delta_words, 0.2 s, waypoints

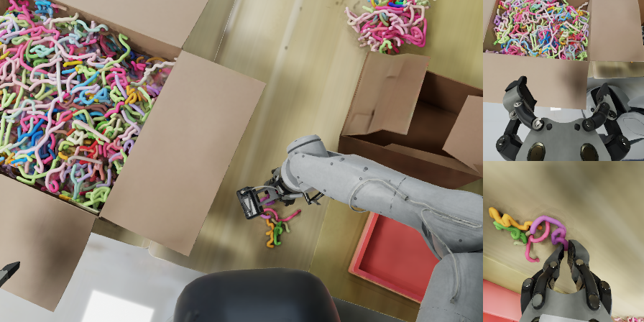R 82 1249 203, -24 97 -9, -37 -1 93, 6. L -452 929 51, 27 60 75, 94 -2 -33, 121. Camera 1259, 0 98 22, 100 0 0

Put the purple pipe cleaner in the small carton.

R right 1 near 1 tipaway 0 close 6
